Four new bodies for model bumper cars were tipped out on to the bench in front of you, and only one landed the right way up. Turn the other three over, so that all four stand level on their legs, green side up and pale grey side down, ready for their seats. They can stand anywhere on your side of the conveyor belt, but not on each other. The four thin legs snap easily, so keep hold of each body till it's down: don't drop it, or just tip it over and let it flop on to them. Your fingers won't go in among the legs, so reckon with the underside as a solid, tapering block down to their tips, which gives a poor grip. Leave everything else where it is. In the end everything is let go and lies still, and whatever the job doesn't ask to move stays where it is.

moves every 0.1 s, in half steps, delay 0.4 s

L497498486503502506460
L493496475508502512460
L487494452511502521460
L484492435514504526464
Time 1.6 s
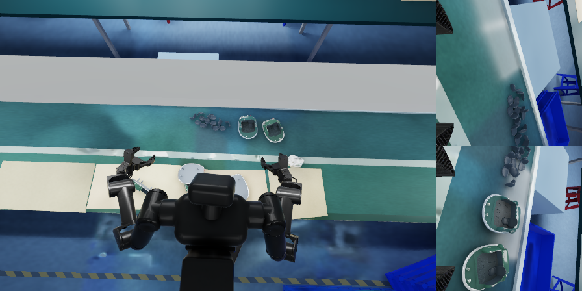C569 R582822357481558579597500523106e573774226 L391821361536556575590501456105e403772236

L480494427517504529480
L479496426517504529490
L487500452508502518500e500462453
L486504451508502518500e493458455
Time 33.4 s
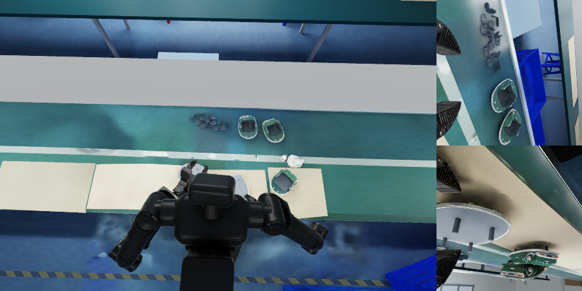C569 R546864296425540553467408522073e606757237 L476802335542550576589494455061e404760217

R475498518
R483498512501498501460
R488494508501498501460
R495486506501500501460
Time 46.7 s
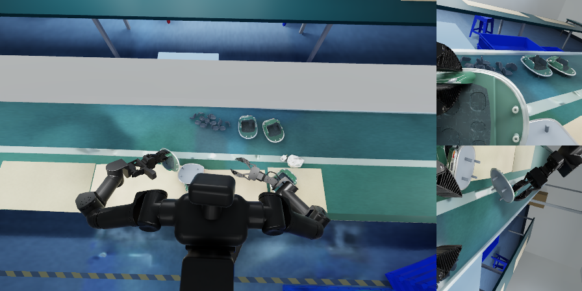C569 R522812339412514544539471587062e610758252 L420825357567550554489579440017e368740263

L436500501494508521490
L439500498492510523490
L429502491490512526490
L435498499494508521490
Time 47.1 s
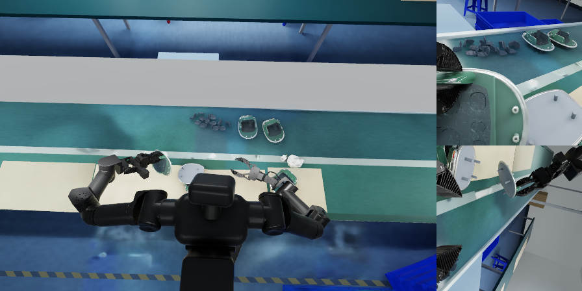C569 R522812339412514544539471587062e610758252 L408826354563564544472572436017e366733266

L438500499494508521490
L429506491491512527490
L439504498495508520490
L449512493495508517490
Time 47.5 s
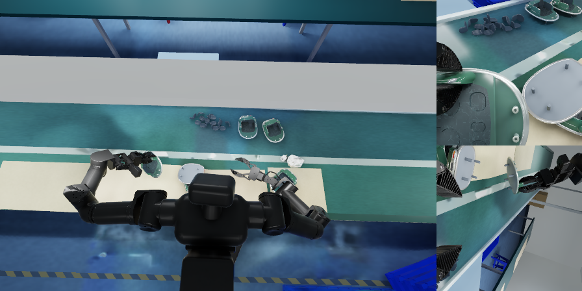C569 R522812339412514544539471587062e610758252 L396826352555576534455562435017e365729269

L443528479491510524490
L446524482492508523490
L453526480494508519490
L449538472492510520490
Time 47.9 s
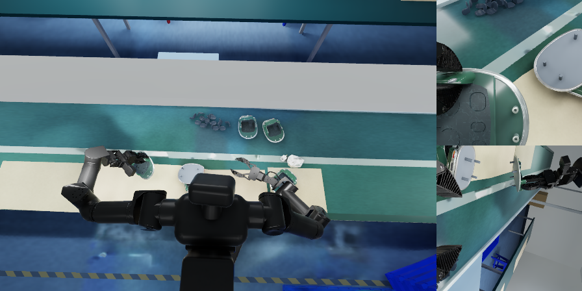C569 R522812339412514544539471587062e610758252 L385828349546585526442550436017e365729272

L448544468491510522490
L449542472492508523490
L448542471492508523490
L449542466492510523490
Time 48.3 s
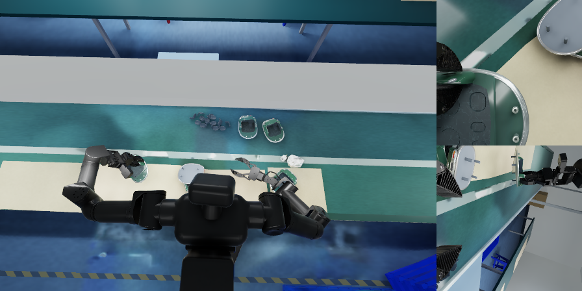C569 R522812339412514544539471587062e610758252 L375834344534593517430537439017e366731273

L451544465491510522490
L451546468491510522490
L452544469492510520490
L458546477495508517490
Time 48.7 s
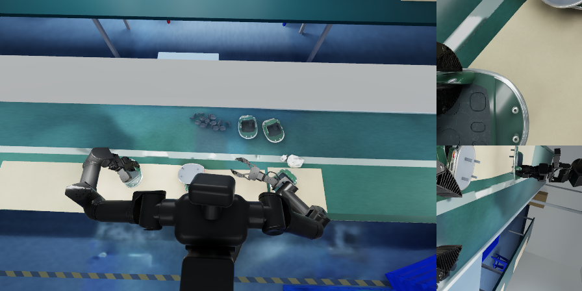C569 R522812339412514544539471587062e610758252 L366843337520598509420521443017e367734274

L465546484496504516490
L474542487498502511490
L480524492497502509490
L484522496
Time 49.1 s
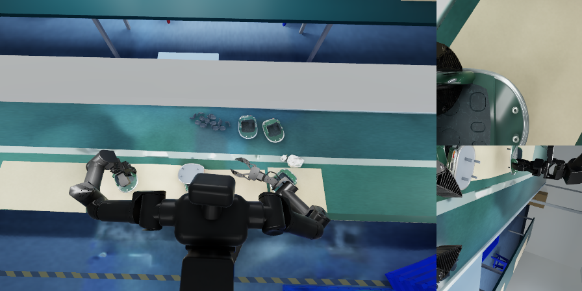C569 R522812339412514544539471587062e610758252 L357852330507600502414507450017e368737274

L487524502
L487524499
L487518502
L487514502
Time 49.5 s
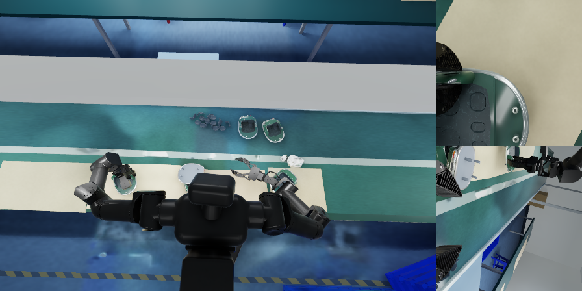C569 R522812339412514544539471587062e610758252 L354860327501600500412501452017e370742275

L489512500
L489512500
L489512500
L487512502
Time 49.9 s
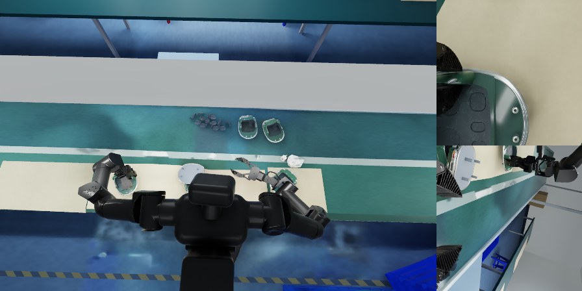C569 R522812339412514544539471587062e610758252 L354864327501600499412501452017e372745277

L487508502
L489502500
L489500500
L487500499
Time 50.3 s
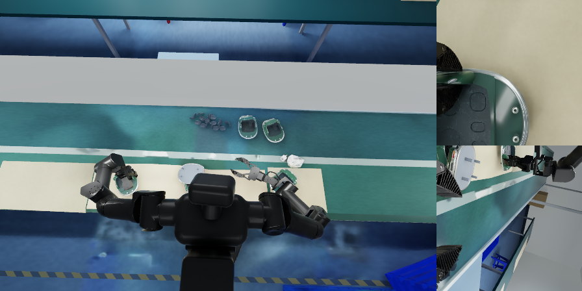C569 R522812339412514544539471587062e610758252 L354867327501600499412501452017e373747278

L487500499
L487498499
L490498499
L493498499
L494500500
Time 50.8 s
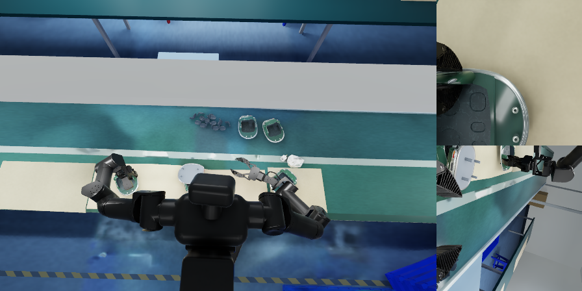C569 R522812339412514544539471587062e610758252 L354868327501600500412501452017e374747279

hold
hold
hold
hold
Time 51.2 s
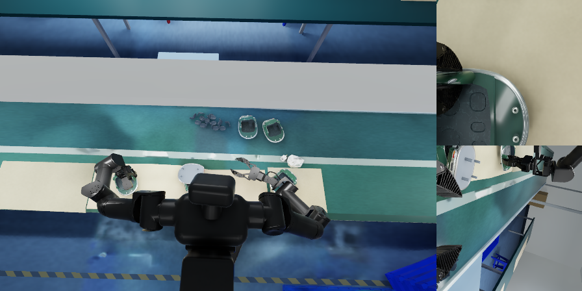C569 R522812339412514544539471587062e610758252 L353868327500600500412500452017e374747279

hold
hold
hold
hold
hold
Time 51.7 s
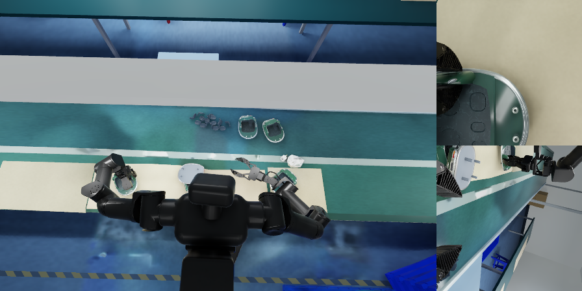C569 R522812339412514544539471587062e610758252 L352868327500600500412499452017e374747279

L500500500500500500528
L500500500500500500528
L500500497500500500524
L500500497500500500510
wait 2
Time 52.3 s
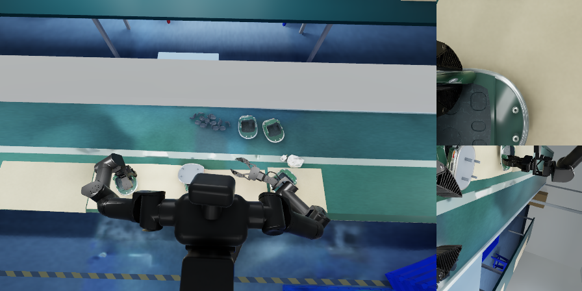C569 R522812339412514544539471587062e610758252 L353868328500600500412500452027e374747279

hold
hold
L500488500
L500478500
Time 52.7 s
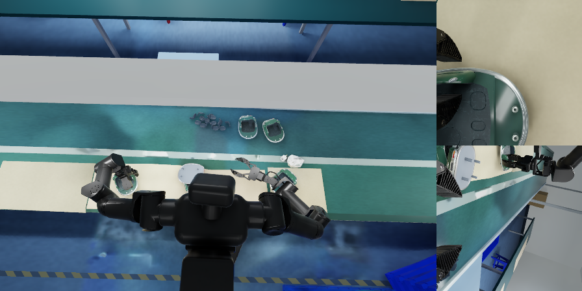C569 R522812339412514544539471587062e610758252 L352867327500600500412500452043e373747278

L506460500500500497500
L514446497501500493500
L531454499505500486524
L549470494508498477524
L568488492509498470518
L566496491509498467507
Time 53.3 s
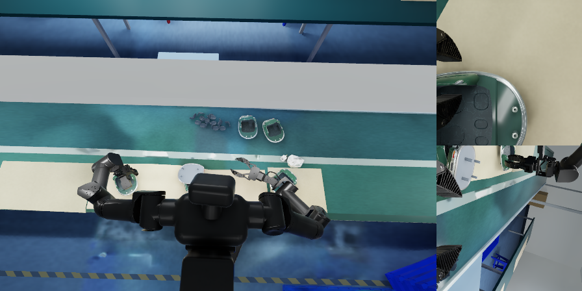C569 R522812339412514544539471587062e610758252 L354861328502600500413502451043e371743276

L545500493505498480500
L542500493505498480500
L564498496509498470500
L542502493505498480500
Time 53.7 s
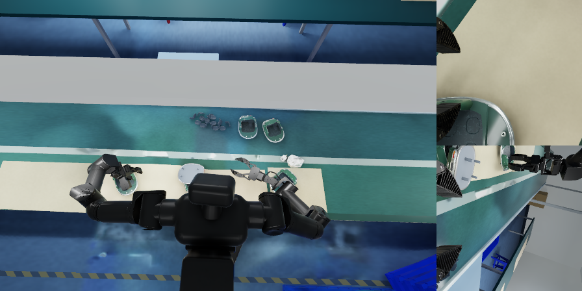C569 R522812339412514544539471587062e610758252 L365855328520598507416521451066e368738272

L545502490505498480500
L563500493509498470500
L545504493503498479500
L546504491503498479500
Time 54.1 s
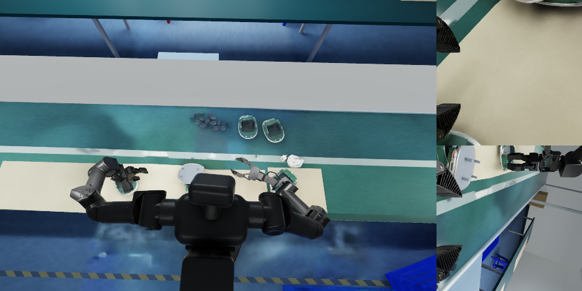C569 R522812339412514544539471587062e610758252 L376855328537592513422538451067e368738271

L564496499512498470500
L548502493506498479500
L545504490503498479500
L562498495509498470500
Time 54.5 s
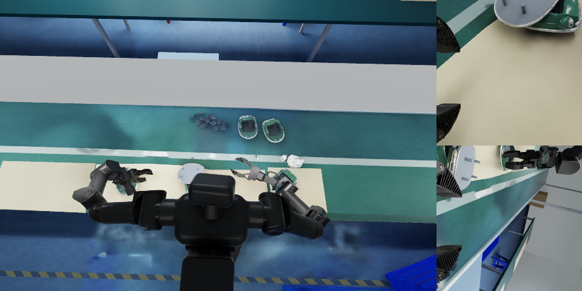C569 R522812339412514544539471587062e610758252 L386854327552584518430553452067e369741270

L549502494505498480500
L546502494505498480500
L564498496509498470500
L549504494505498477500
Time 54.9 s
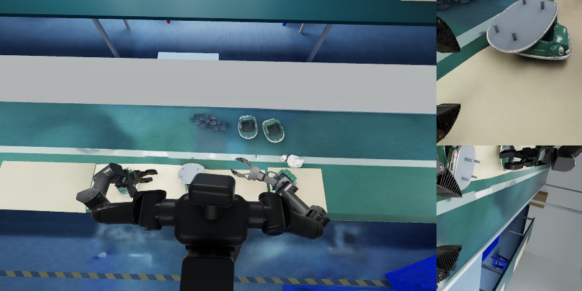C569 R522812339412514544539471587062e610758252 L397853327566571524443569455067e371745270

L548502498506498479500
L557500501509498473500
L551506495505498480500
L537510504502498486500
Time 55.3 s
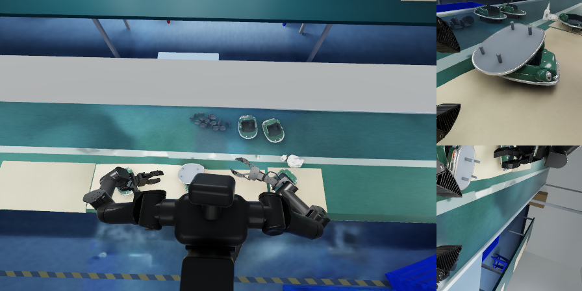C569 R522812339412514544539471587062e610758252 L408853326577557528457580458067e375751270

L536510509504498484500
L538514506504500487500
L528512505504500490500
L520508505501500493500
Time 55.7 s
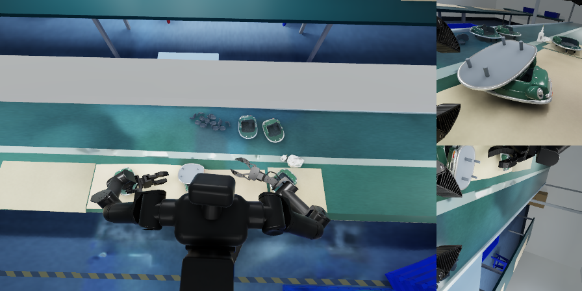C569 R522812339412514544539471587062e610758252 L417853326584543532470587461067e379758271

L517508505501500496500
L514506505501500496500
L514510502501500496500
L513508504501500496500
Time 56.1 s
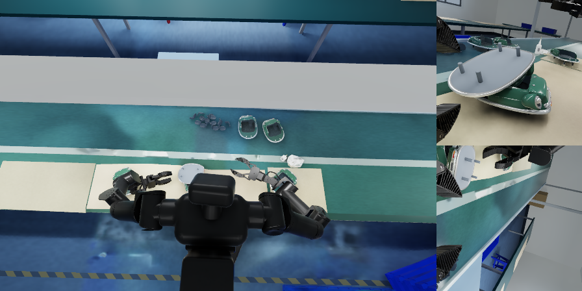C569 R522812339412514544539471587062e610758252 L424855327588535534478591464067e384763275

L514508502
L514508505501500496500
L509506503
L506504503
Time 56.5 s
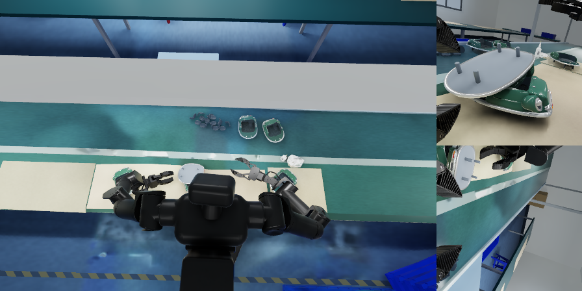C569 R522812339412514544539471587062e610758252 L426856328588532534481592465067e388765277

hold
hold
L504500498
L504500498
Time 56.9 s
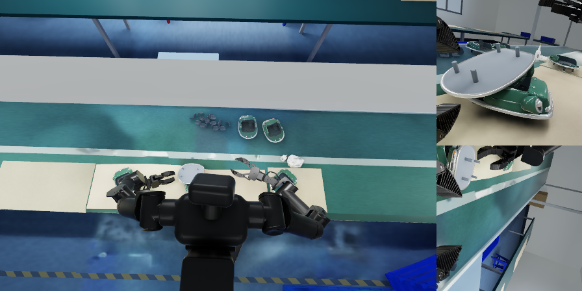C569 R522812339412514544539471587062e610758252 L428857329589529535483592465067e390767279

hold
hold
hold
L511508502499502499500
L523514508
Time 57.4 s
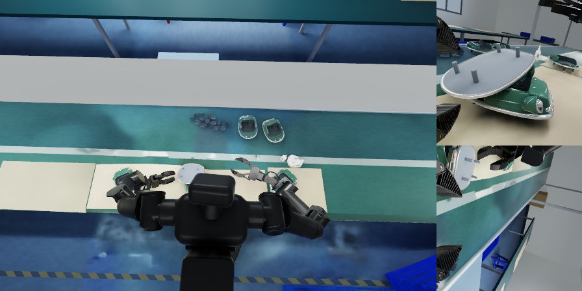C569 R522812339412514544539471587062e610758252 L428857329589529535483592465067e391768280

L539516520499502499500
L545516522
L540502521500500497500
L529488516501498493500
L515472514504496490500
L510460510507494487500
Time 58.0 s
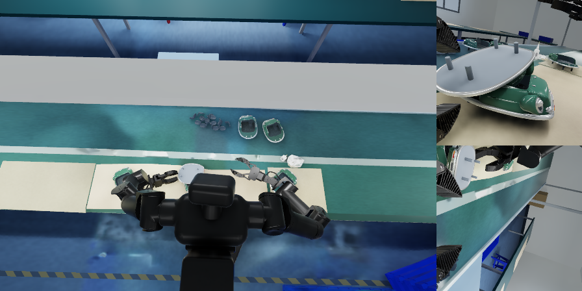C569 R522812339412514544539471587062e610758252 L434861330590529533483592464067e395770283

L509468508505496488500
L513482507504498493500
L520492511
L520496511
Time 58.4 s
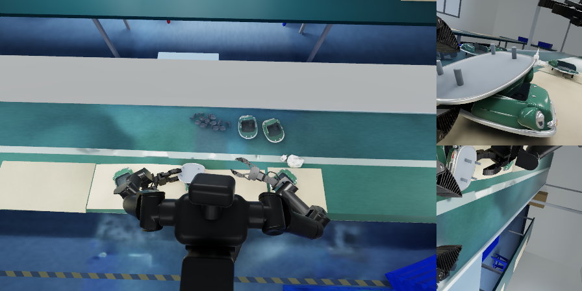C569 R522812339412514544539471587062e610758252 L439858333591524535488593465068e396771283

L517498511
L513498509
L509498508
L510498510
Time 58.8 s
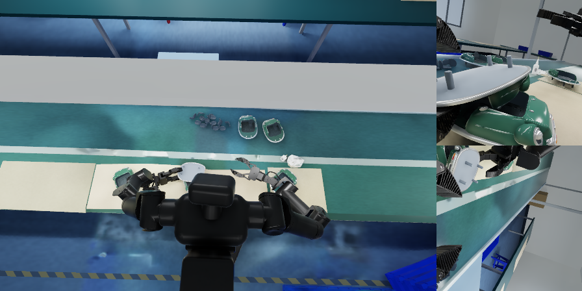C569 R522812339412514544539471587062e610758252 L442855334591520536492594467068e395771281

L512498511
L512498511
L505496510
L500496508
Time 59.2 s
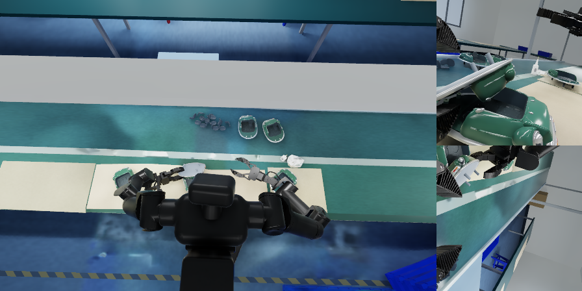C569 R522812339412514544539471587062e610758252 L444855335591520536493594467068e396771281

L499496507
L499496504
L499496504
L499498504
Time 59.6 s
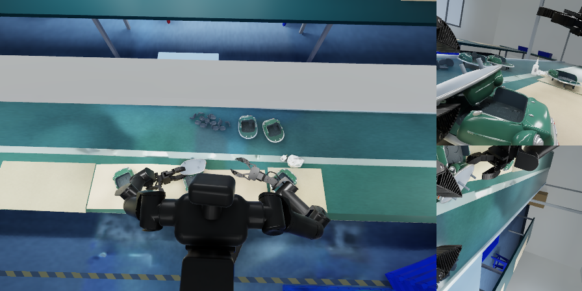C569 R522812339412514544539471587062e610758252 L446856336591520536493594467068e397772281

hold
hold
hold
hold
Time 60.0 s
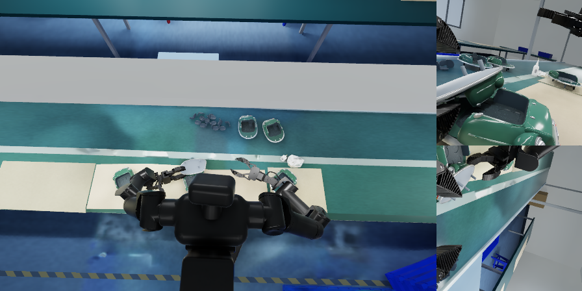C569 R522812339412514544539471587062e610758252 L446855336591519536493594467068e397772281

L500500508496494502500
L501500514493488502500
L501500517490484502500
L504502520486480503500
L504500523486476503500
